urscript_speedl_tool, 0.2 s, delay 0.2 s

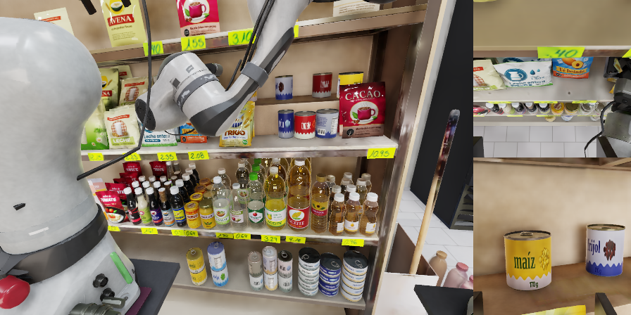R -22 79 746, 51 1 86, 86 1 -51, 88. L -272 -146 580, 9 89 45, 98 -1 -19, 88. Camera 242, -4 38 92, 100 10 0

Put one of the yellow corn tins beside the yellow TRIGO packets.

speedl(in_tool([0.008, -0.023, 0.021, -0.04, -0.01, 0.00]), a=5) # right
rq_move(1) # right
speedl(in_tool([0.000, 0.000, 0.000, 0.00, 0.00, 0.00]), a=5) # left
rq_move(0) # left
